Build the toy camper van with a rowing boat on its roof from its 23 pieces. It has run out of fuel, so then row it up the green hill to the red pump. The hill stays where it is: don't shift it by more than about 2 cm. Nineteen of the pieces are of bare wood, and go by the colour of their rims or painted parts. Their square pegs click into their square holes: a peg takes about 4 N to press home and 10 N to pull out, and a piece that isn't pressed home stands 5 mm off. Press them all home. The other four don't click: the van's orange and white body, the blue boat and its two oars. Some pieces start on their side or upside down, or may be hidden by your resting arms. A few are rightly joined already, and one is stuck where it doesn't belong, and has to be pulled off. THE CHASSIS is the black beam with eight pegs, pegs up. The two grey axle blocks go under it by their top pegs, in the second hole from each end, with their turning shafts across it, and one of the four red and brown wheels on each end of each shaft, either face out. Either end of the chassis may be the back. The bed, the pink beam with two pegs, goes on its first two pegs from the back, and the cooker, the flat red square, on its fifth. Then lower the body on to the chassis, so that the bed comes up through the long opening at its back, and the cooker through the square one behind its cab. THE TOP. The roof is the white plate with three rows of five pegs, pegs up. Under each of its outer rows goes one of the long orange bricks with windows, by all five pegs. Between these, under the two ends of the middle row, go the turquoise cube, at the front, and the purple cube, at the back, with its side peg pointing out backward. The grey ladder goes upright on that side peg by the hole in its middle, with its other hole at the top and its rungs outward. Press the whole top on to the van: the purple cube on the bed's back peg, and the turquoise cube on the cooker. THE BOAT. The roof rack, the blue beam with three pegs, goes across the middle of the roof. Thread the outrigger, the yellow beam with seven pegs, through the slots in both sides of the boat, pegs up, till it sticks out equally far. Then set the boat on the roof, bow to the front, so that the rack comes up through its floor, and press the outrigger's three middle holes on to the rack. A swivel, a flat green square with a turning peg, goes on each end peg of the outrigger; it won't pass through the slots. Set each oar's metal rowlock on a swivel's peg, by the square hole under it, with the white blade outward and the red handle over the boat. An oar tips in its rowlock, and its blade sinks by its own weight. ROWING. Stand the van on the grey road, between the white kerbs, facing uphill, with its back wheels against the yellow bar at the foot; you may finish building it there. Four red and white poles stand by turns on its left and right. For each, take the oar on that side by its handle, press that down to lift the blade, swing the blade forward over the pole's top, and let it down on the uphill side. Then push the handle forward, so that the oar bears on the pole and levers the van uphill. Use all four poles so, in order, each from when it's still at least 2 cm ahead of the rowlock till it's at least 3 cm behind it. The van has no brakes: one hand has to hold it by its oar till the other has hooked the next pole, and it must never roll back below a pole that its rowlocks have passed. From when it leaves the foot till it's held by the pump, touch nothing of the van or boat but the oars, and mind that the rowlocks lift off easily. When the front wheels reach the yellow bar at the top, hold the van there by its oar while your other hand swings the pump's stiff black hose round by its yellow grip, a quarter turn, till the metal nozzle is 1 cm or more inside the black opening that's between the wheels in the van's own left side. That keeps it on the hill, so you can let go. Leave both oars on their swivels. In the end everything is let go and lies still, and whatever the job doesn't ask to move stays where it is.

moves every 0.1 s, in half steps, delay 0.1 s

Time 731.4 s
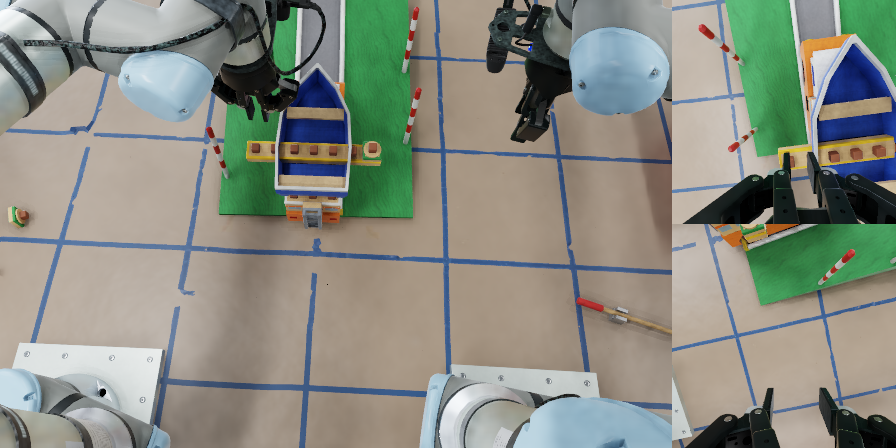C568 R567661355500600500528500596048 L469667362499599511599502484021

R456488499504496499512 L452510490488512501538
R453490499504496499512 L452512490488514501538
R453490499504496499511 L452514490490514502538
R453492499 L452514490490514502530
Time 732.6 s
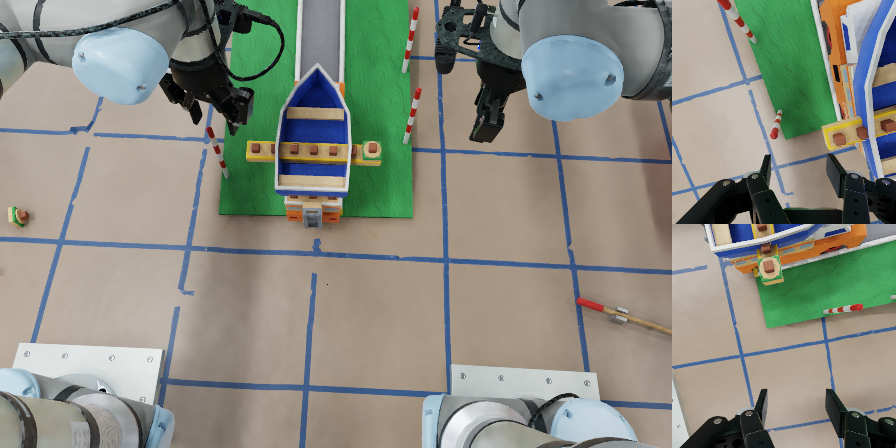C568 R551659354501600503523496597059 L452670360497600498595502467059

R451500500503494501500 L453518491489514505500
R451500500504494499500 L451520493489514505500
R457500501 L455518492491512504500
R455500502 L455518492490512502500
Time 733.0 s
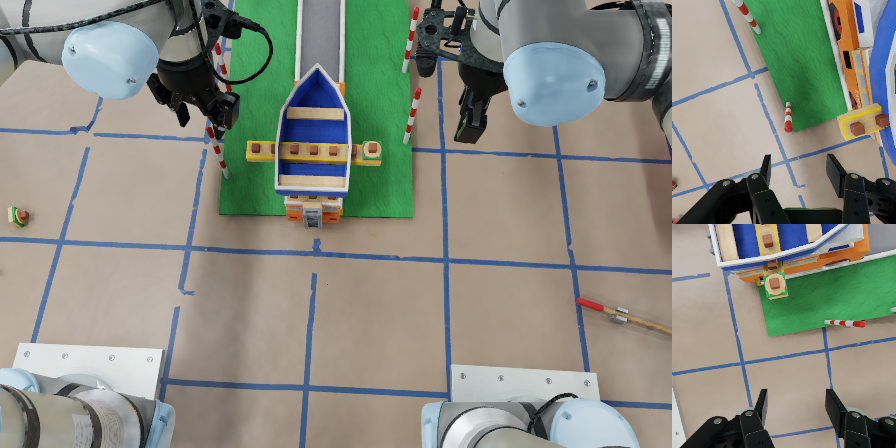C568 R545659354501600505521495598059 L446672359495600494592502462059

R454500500502496499500 L455520492490512502500
R452500501 L453520491488512504500
R451502500502496499500 L453520491489514505500
R450502501502494499500 L453522491489514505500
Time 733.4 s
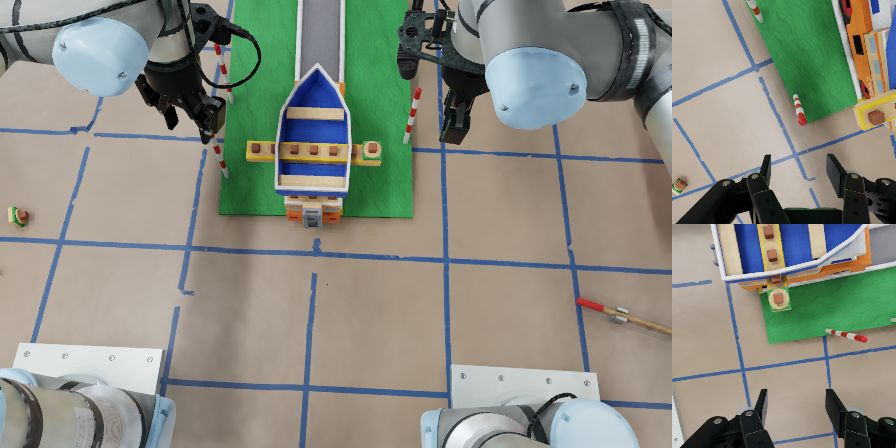C568 R540659354501600506519494598059 L441674358493599490590502457059

R450502501503494501500 L453522491489514505500
R450502501504494499500 L453522491489514505500
R457502501 L458520492491512504500
R457502501 L458520492489512505500
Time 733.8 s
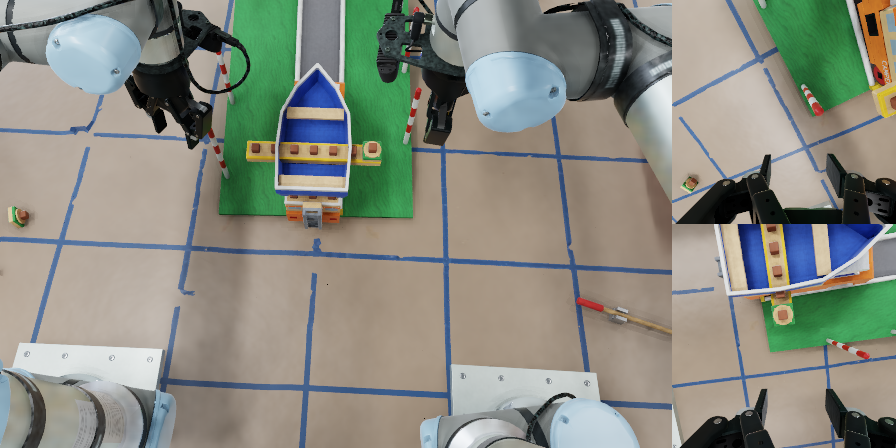C568 R534659354501600507517493598059 L435676357490599486587502452059

R457504501503496501500 L458520492489512505500
R454504500 L455520492489512505500
R451504500503496501500 L454520490490512507500
R450504501503496501500 L453522491490514507500
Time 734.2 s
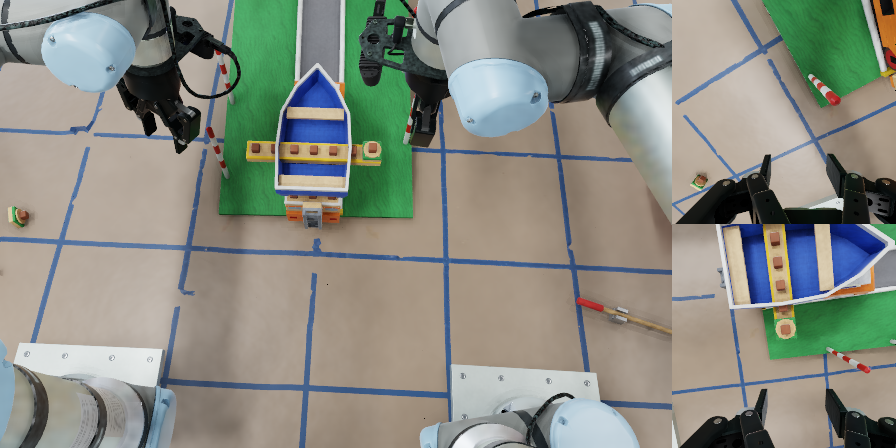C568 R529660354501600508516492598059 L430678356488598483585502447059

R450506501502494499500 L453522491490514507500
R450506501503494498500 L453522491490514507500
R457504501 L458520492491512504500
R457506501 L460520491489512505500
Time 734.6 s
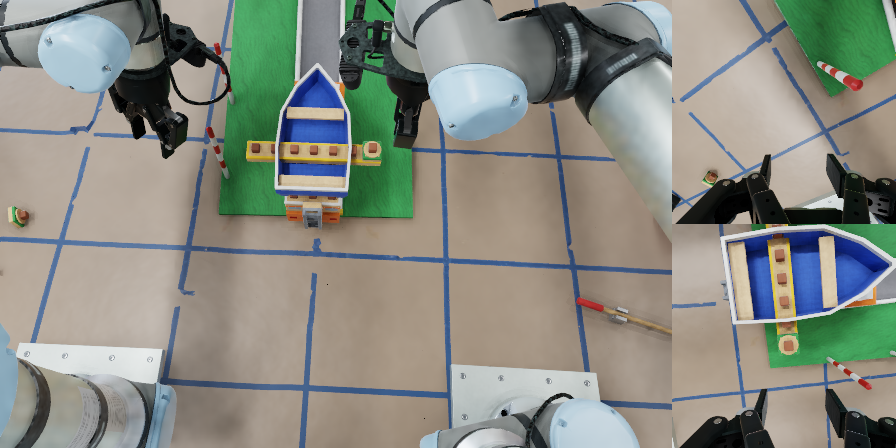C568 R523661354501600509514491599059 L425680355484597481582502442059

R457506501503496501500 L458520492490512507500
R454506500 L458520492490512507500
R452508501503496501500 L455522492490512507500
R450508501 L454522493490514507500
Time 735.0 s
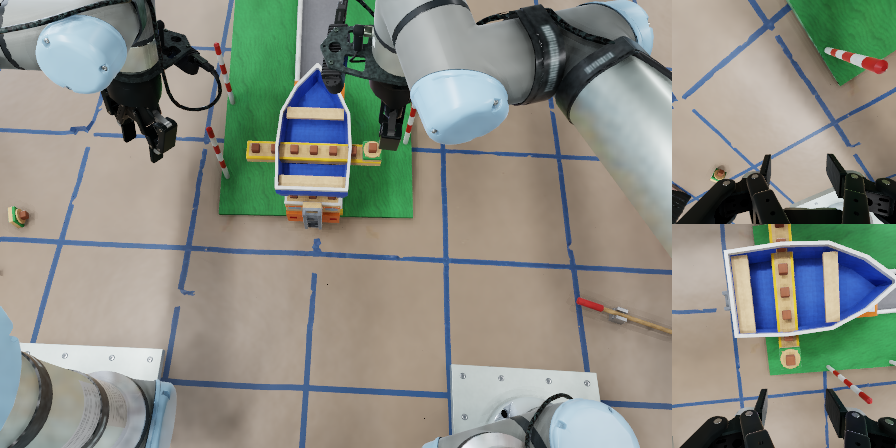C568 R518661354501600510512490599059 L420681355480596478578502438059

R450508501503494501500 L453522491490514507500
R450508501503494501500 L453522491490514507500
R457508501 L459520494492512506500
R457508501 L459520494492512506500
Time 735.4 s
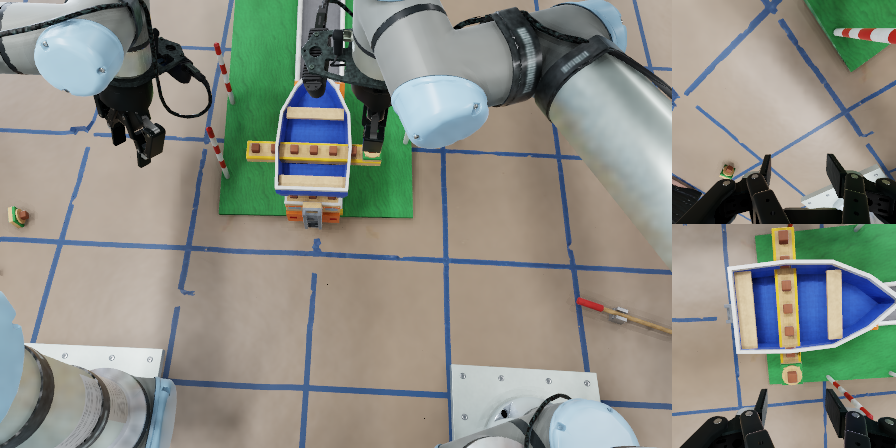C568 R512663354501599511510489599059 L415684354476594476575502433059

R457510501503496501500 L459522494493512507500
R455512502 L457522494491512508500
R455512502504496499500 L455524492491514508500
R452514501 L454524493491514508500
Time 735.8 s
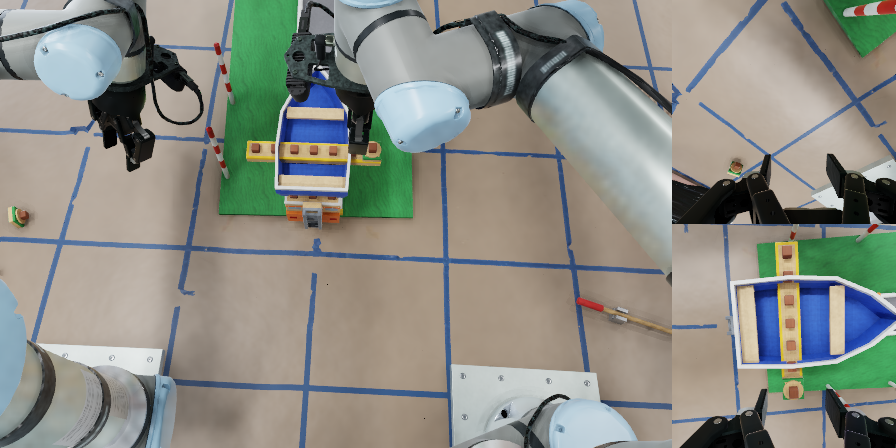C568 R507664354500599512508488599059 L410686353472593474571502430059

R452514501503496498500 L453524491491514508500
R452514501 L453524491491514508500
R460512501502496499500 L458520492492512506500
R462512502 L459520494493512507500
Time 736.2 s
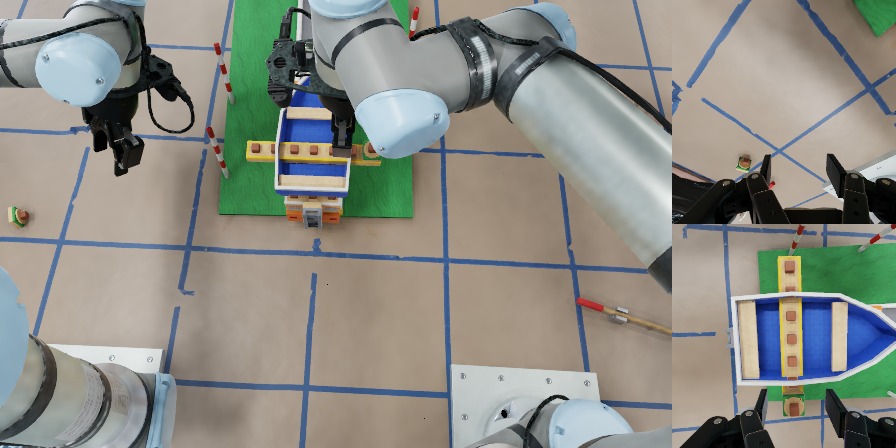C568 R501665354501599513507487599059 L404688352467591473567502426059

R467512501503496501500 L459520494493512507500
R468514503 L457522494493512507500
R470516502 L455522492491512508500
R471516503 L454524493491512508500
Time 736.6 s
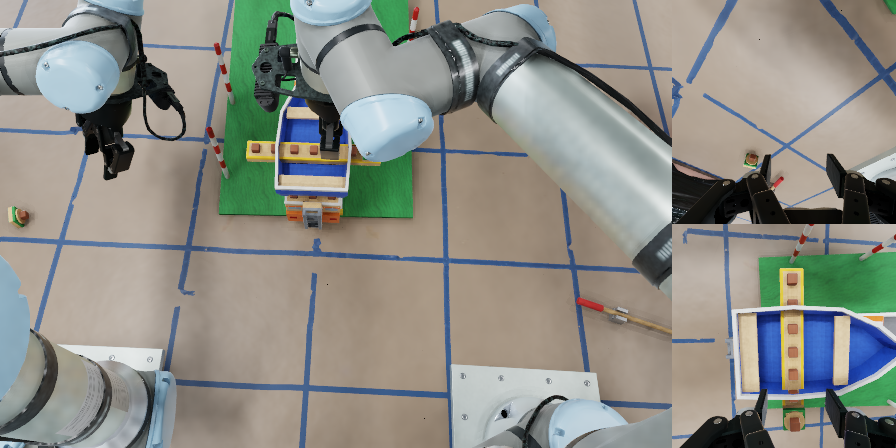C568 R497667354500599514505486599059 L399690352463589472562502422059

R471518503502496499500 L453524491491512508500
R471518503 L453524491491514508500
R472516502 L458522492493512507500
R478514503 L458522492494512509500
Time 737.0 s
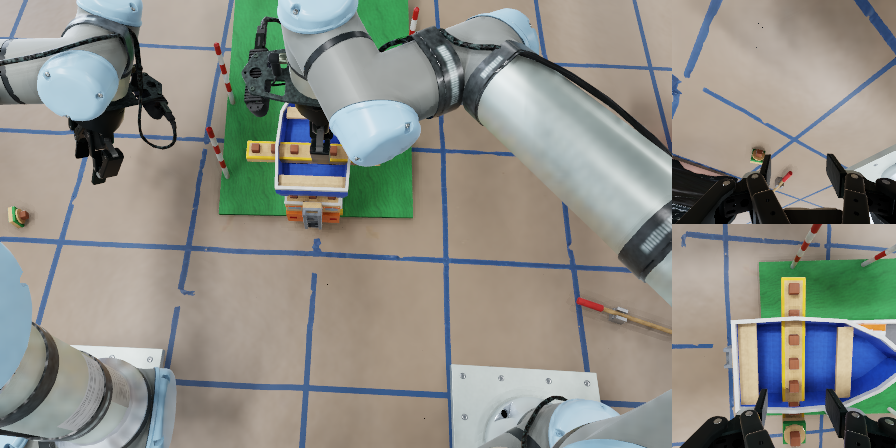C568 R494669354501599514504486599059 L394692351459587471558501419059

R482512503 L457522494494512509500
R487512502 L455524492494512509500
R490512502 L454524493494512509500
R490512502 L454524493494512509500
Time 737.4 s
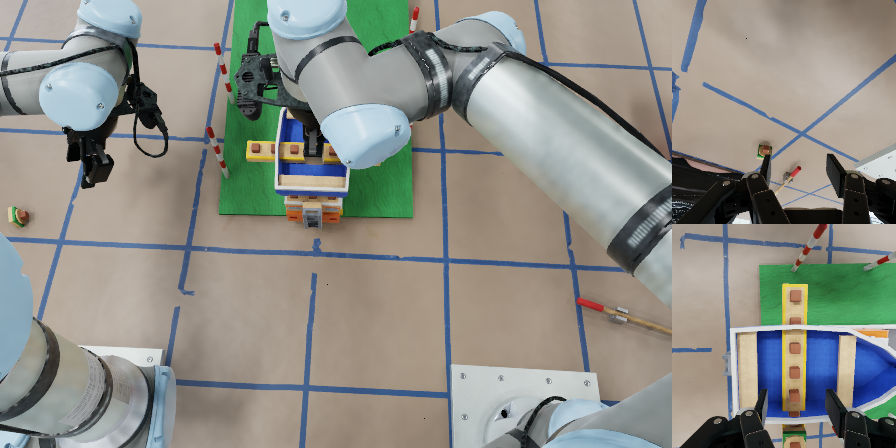C568 R492671354501599514504486599059 L389695350454584472554501416059

R492514503 L454524493494512509500
R492514503 L453526491494514509500
R494514502501498502500 L455524492494514509500
R496512501 L455526492494512509500
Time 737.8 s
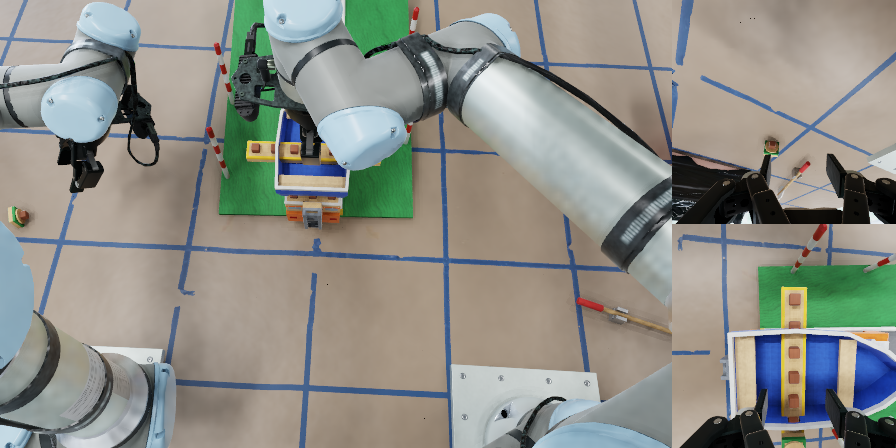C568 R491672355501599515504485599059 L383697350450582473549501413059

R496510501 L455526492494512509500
R497506499 L455526492494512509500
R497504499 L454526490494512509500
R499504498 L454526490494512509500
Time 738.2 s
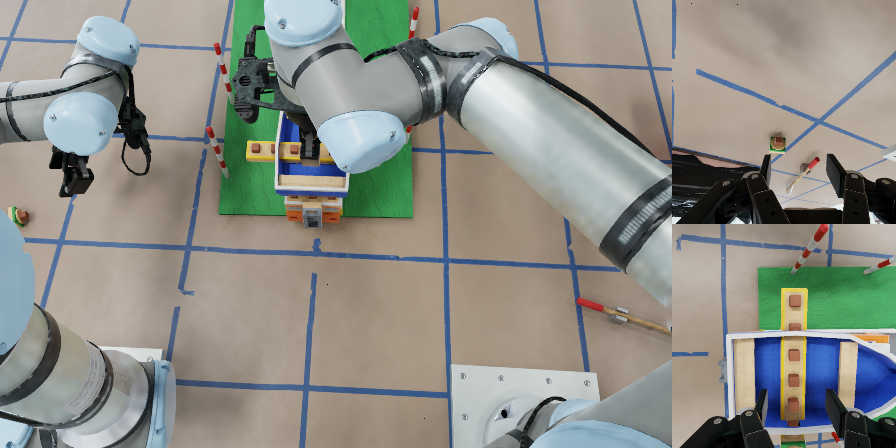C568 R490673355500599515503485599059 L378700349445579474545501411059

L454526490494512509500
L454526490494512509500
L455524492496512508500
L458524492496510508500
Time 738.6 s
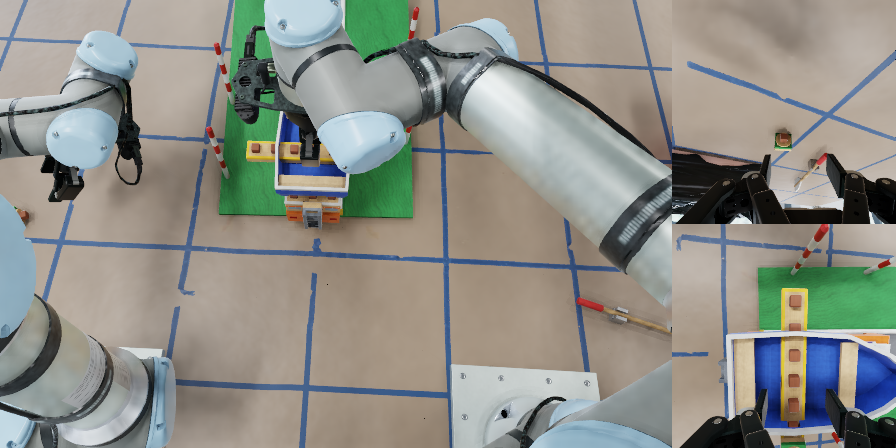C568 R490673355500599515503485599059 L373702348441577475540501408059

L461524493496510508500
L464522493496508508500
L467522491496508505500
L470520492496508505500
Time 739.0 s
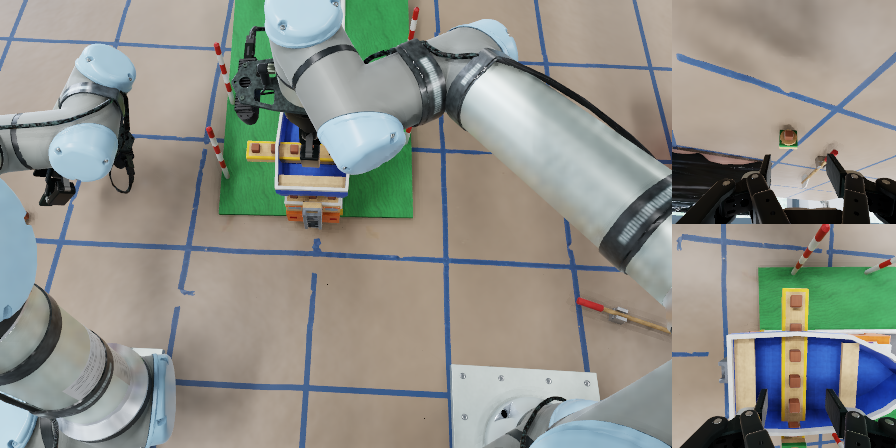C568 R490673355500599515503485599059 L368705348437574477536501407059

L473518492496506505500
L475516493498506504500
L477516494498506504500
L479514495498506504500
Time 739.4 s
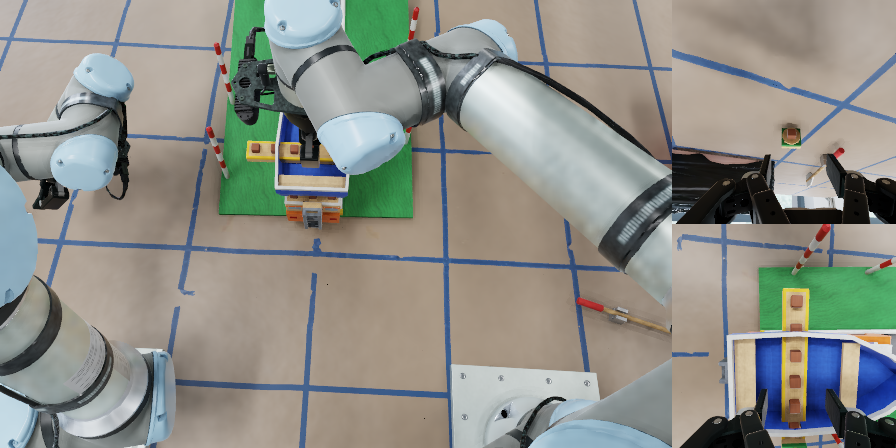C568 R490673355500599515503485599059 L365707347435573478533501406059

L482514495498504504500
L485512496
L488510496
L489510495
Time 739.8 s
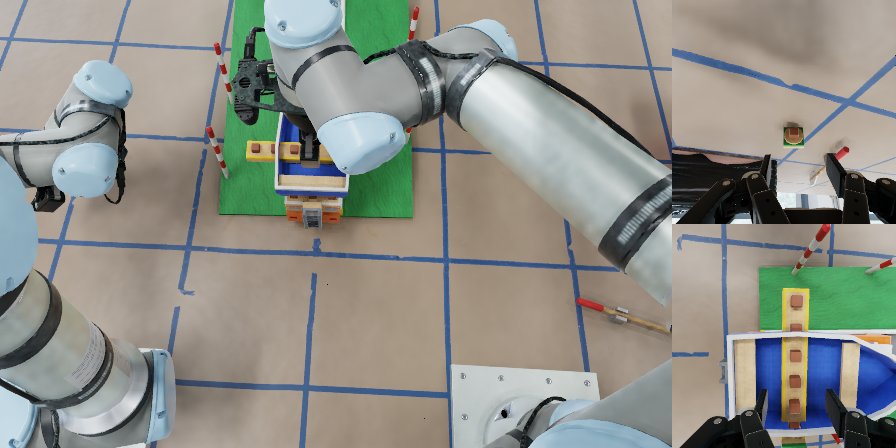C568 R490673355500599515503485599059 L363708347434572479531501405059

L489510495
L489510495498502501500
L491510497
L492510496
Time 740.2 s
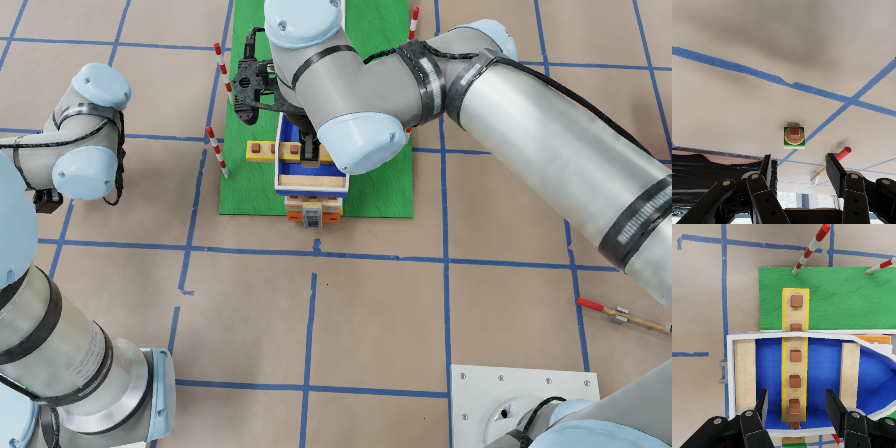C568 R490673355500599515503485599059 L361709346433571479531501405059

L492510496
L492508496
L492508496
L492508496
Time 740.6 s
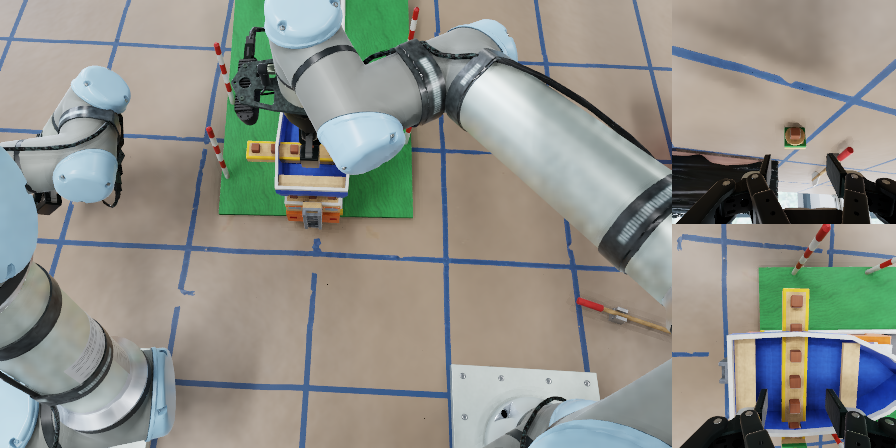C568 R490673355500599515503485599059 L360709346433571479530501405059

L492508496
L493508497
L493508497
L495508496
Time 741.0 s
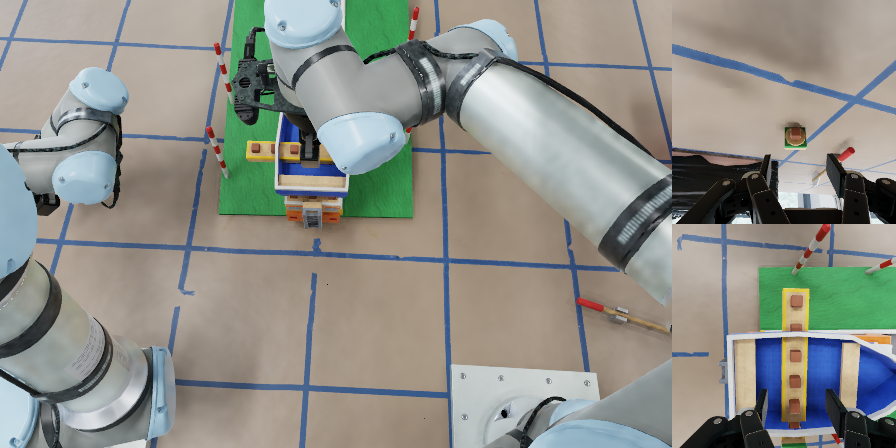C568 R490673355500599515503485599059 L360710346433571479530501405059

L494510495
L495508496
L495508496
L498506497
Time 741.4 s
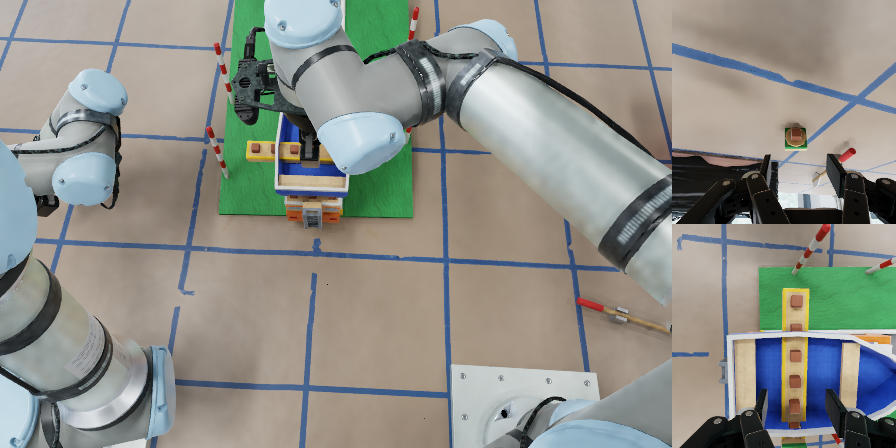C568 R490673355500599515503485599059 L359710346433571479530501405059

L498504497
L499504498
L499504498
L499504498
L499504498
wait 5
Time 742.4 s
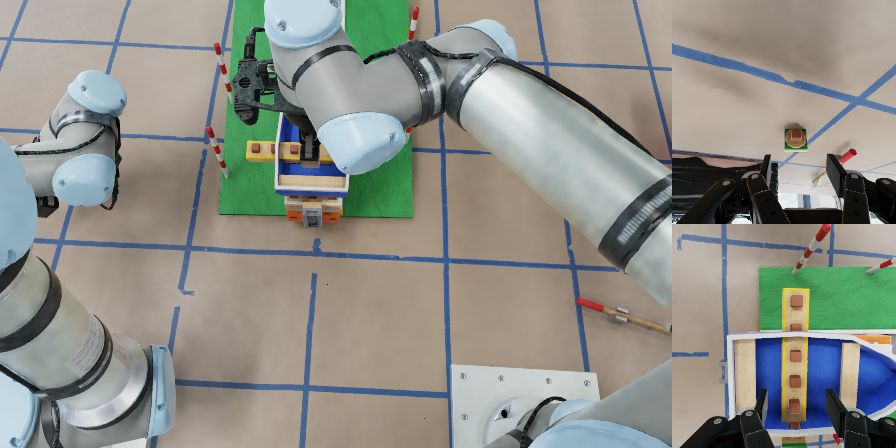C568 R490673354500599515503485599059 L359711346433571479530500405059

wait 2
R499510503
R501520504498500501500
R499526506
R501534504
R501536504
R501536504
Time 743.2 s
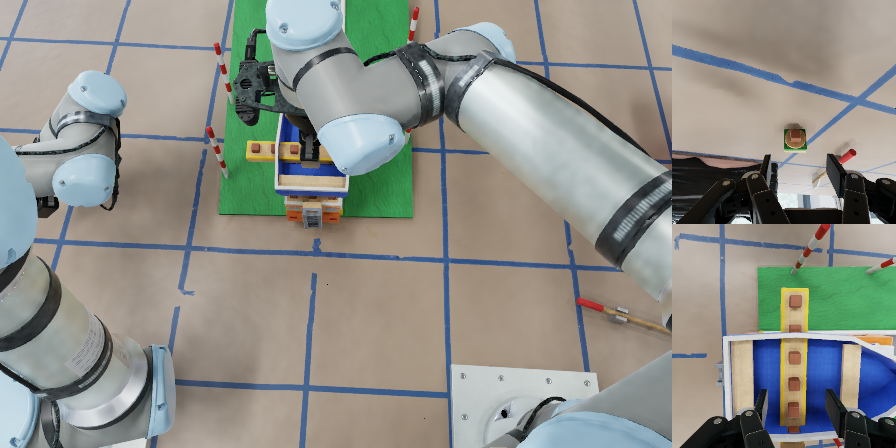C568 R490675355499599515503485599059 L359711346433571479530500405059

R501536504
R499534503
R501530502497498499500
R501528502
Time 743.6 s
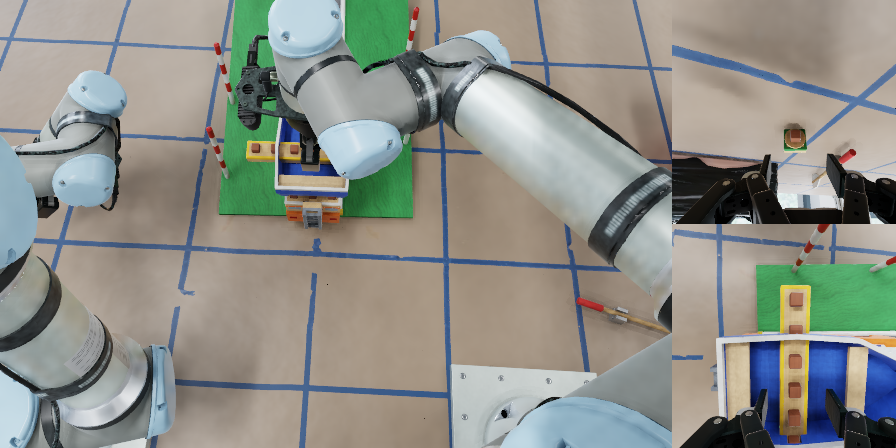C568 R490679356499599515503485599059 L359711345433571479530500405059

R501526502
R501524502
R501522502
R500520500
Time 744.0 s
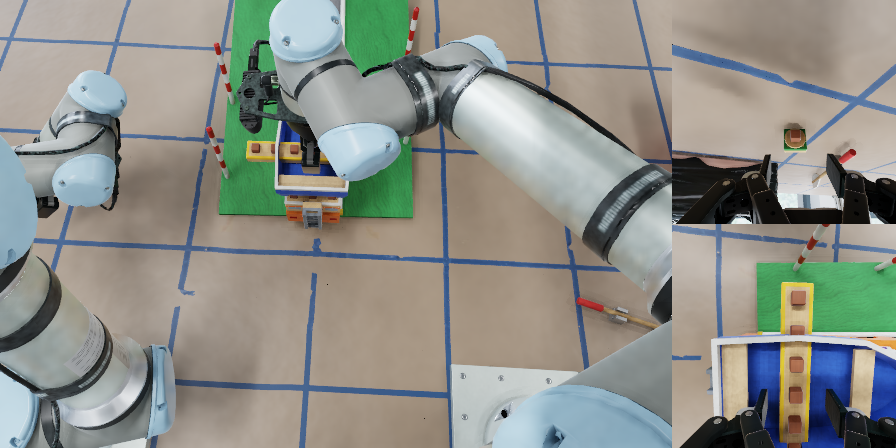C568 R490681356499599514502486599059 L359711345433571479530500405059

R500520500
R500518500
R500518500
R500516500
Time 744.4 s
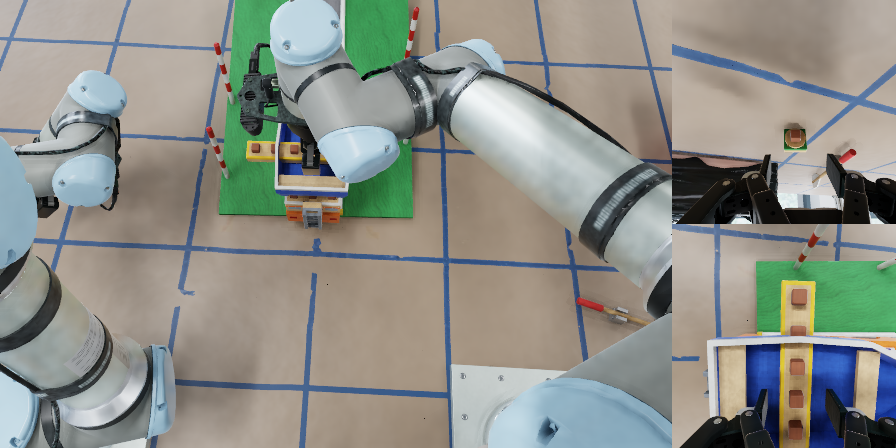C568 R490683356499599514502486599059 L359711346433571479530500405059

R500514500
R502514499
R502512499
R502514499
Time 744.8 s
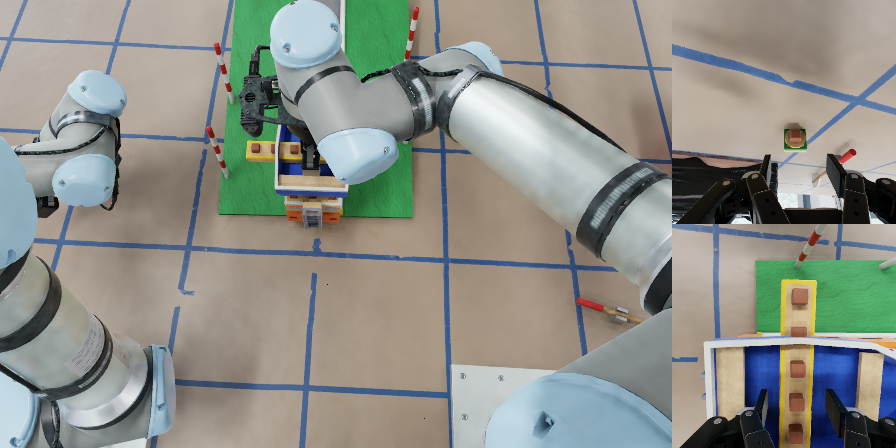C568 R490684357499599514502486599059 L359711346433571479530500405059

R500514500
R500514500
R500514500
R500514500
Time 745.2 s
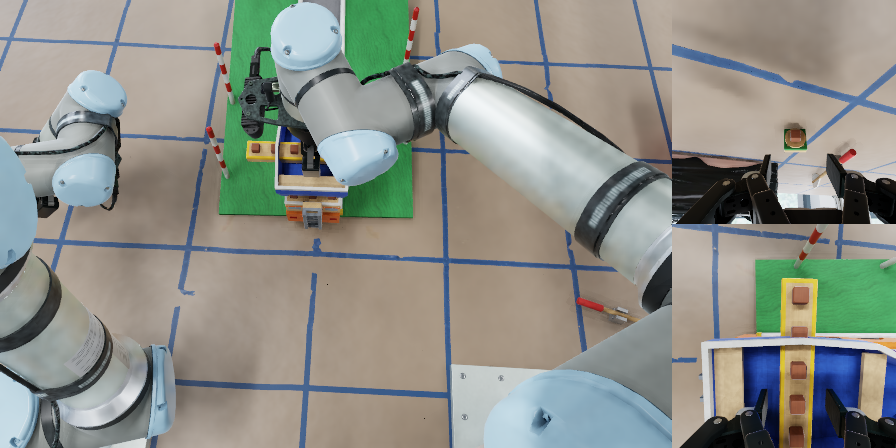C568 R490685357499599514502486599059 L359711346433571479530500405059

R500514500
R502512499
R502510499498500501460
R502508499498500501460
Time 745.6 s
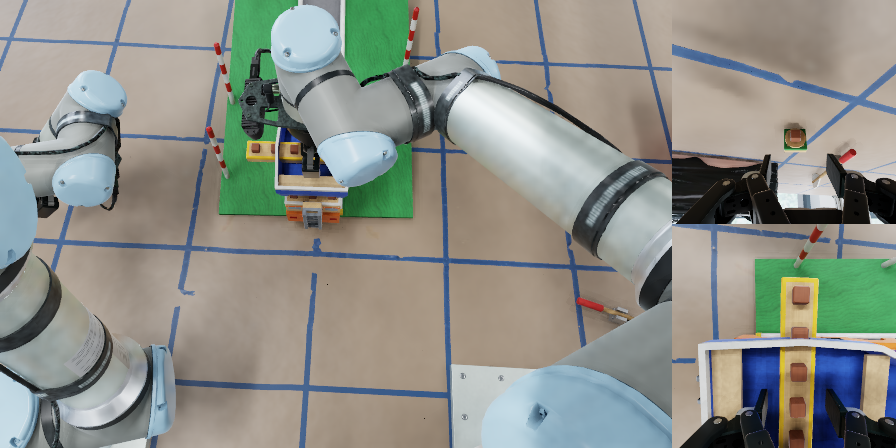C568 R490686357499599514502486599059 L359711346433571479530500405059

R502508499498500501460
R502506499
R502506499500500500460
R502506499500500500468
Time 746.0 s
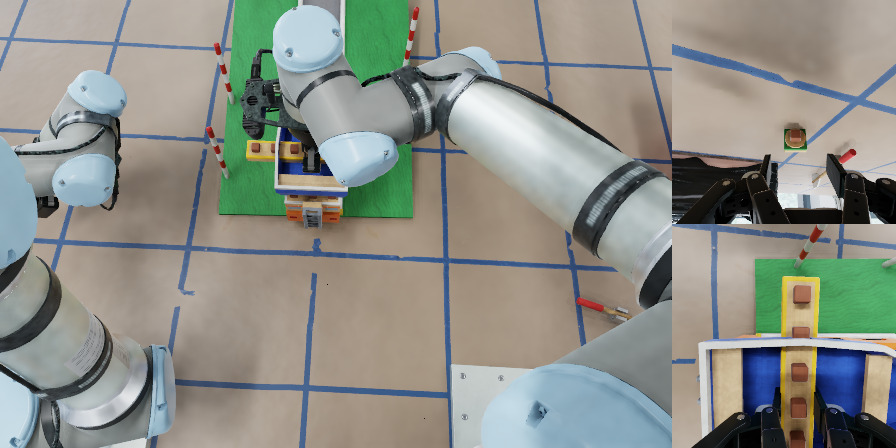C568 R490687357499599514502486599032 L359711346433571479530500405059

R502506499500500500468
R502506499500500500468
R502504499
R501504497
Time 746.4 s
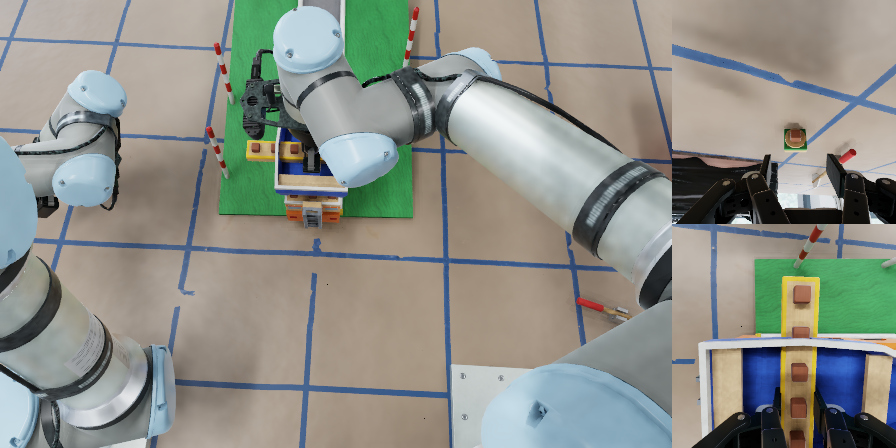C568 R490687357499599514502486599032 L359711346433571479530500405059

R501504497
R501504497
R501504497
R501504497
R502504499
R502504499
R502504499
R501504497
R501504497
R501504497
R501504497
R502504499
R502504499
R502504499
R501504497
R501506497
R501508497
R501510497
R501512497
R501512497
R501512497
R501514497
R501514497
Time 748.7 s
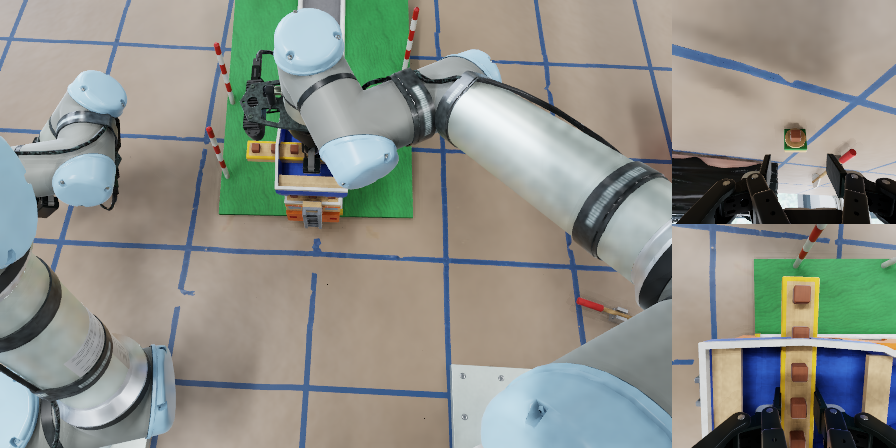C568 R490687357498599514502486599032 L359711346433571479530500405059

R501514497
R502512496
R502512496
R502512496
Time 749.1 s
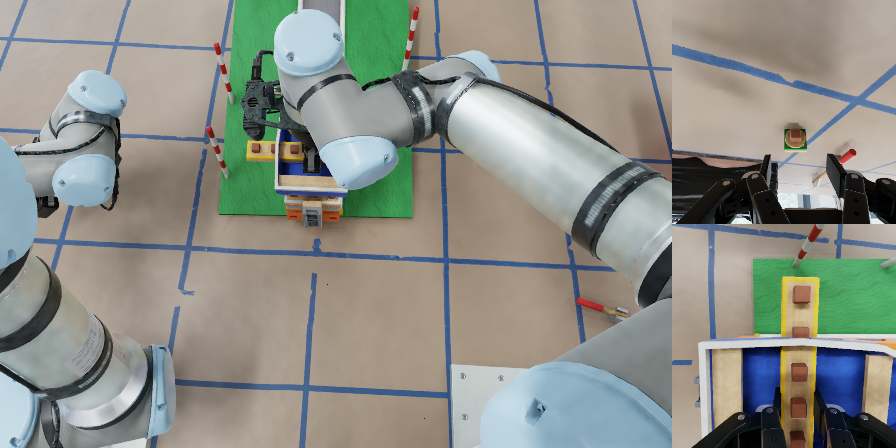C568 R490687357498599515502485599032 L359711346433571479530500405059

R501512494
R501512494
R501512494
R501512494
R502512496
R502512496
R502512496
R501512494
R501512494
R501510494
R501510494497500499527
R501510494497500499527
R501510494497500499527
R501510494497500499527
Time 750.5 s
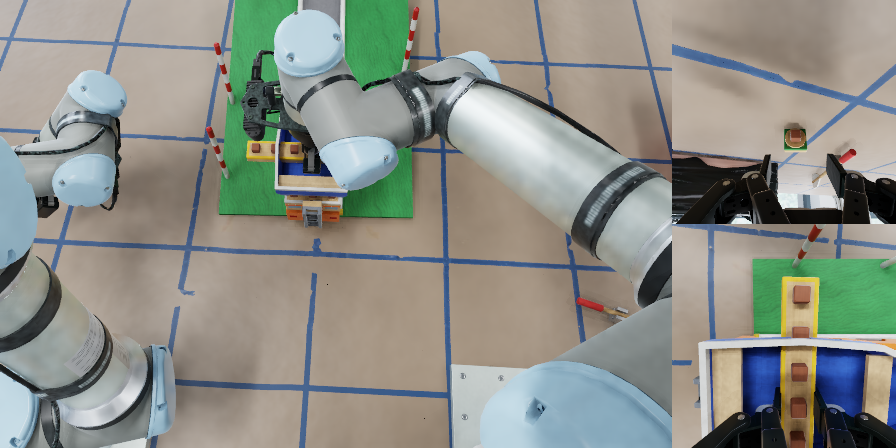C568 R490688357498599515502485599035 L359711346433571479530500405059

R502510496499500498520
R502508496499500498506
R502508496
R501506497
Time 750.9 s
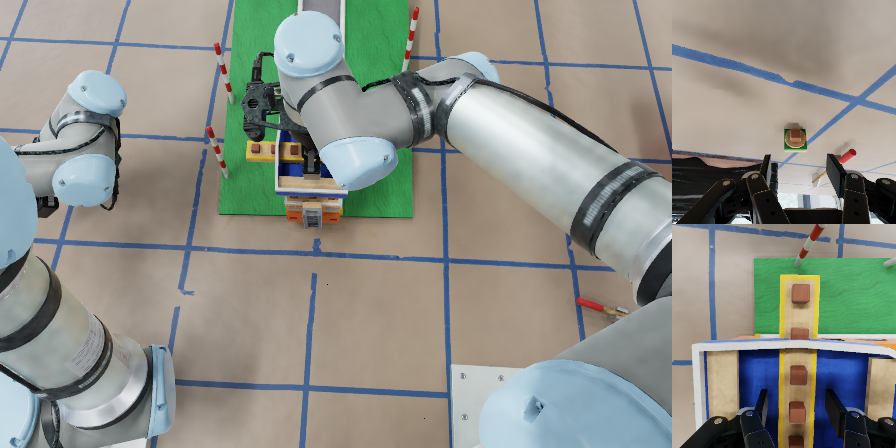C568 R490688357499599514502486599059 L359711346433571479530500405059

R501506497
R501506497
R501506497
R501504497
R501504497
R502492496
R501480494
R501478494
R501468494
R499460496
R499454496
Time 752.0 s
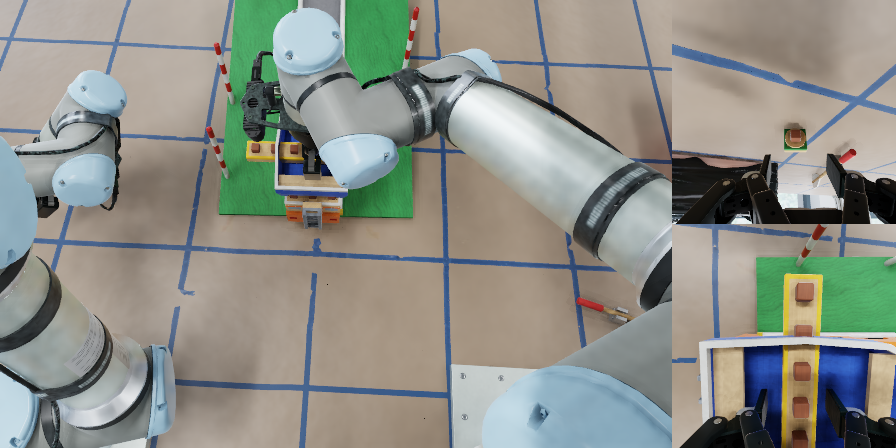C568 R490686356499599514502486599059 L359711346433571479530500405059

R499456496
R499456496
R499456496
R499464496
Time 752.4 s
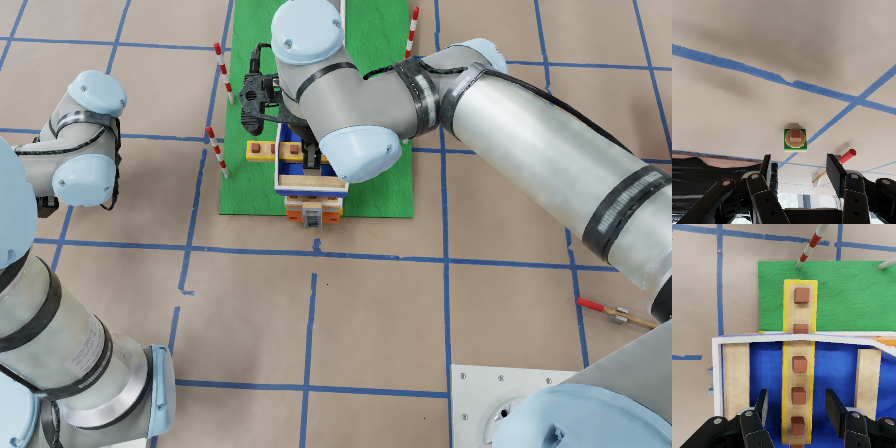C568 R490682356499599514502486599059 L359711346433571479530500405059

R499474498
R499482498
R499490498
R500492500
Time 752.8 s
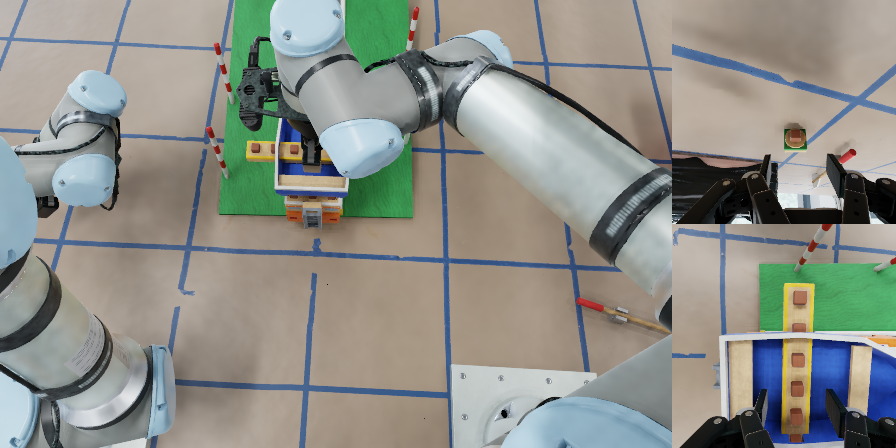C568 R490679355499599514502486599059 L359711346433571479530500405059

R498494501
R498496501
R498496501
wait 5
R498504501
R499510503
R499516503
R499522503
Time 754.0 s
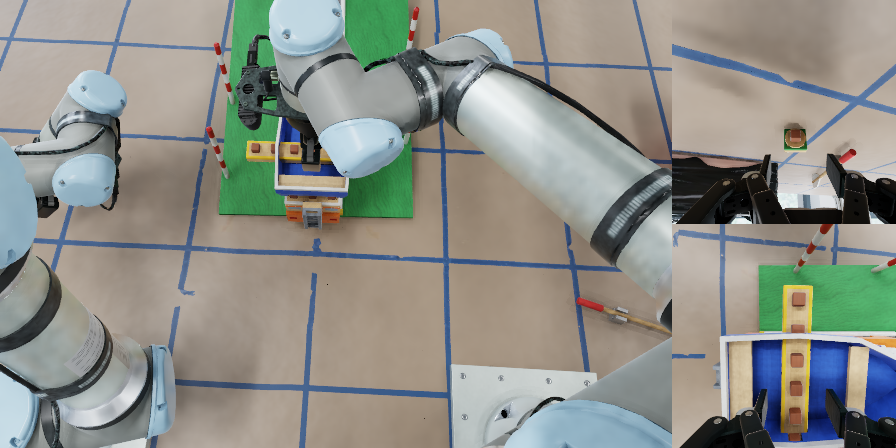C568 R490678355499599514502486599059 L359711346433571479530500405059

R501522502
R501524502
R501522502
R503522501
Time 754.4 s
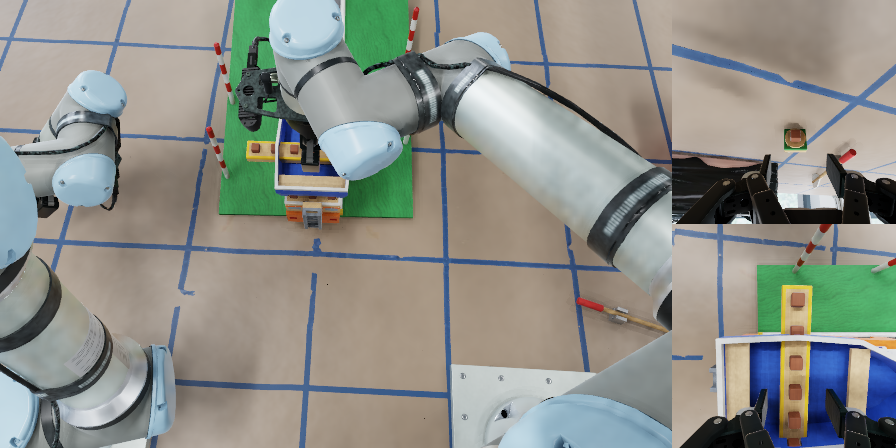C568 R490679356499599515502485599059 L359711346433571479530500405059

R503522501
R503520501
R503520501
R503518501
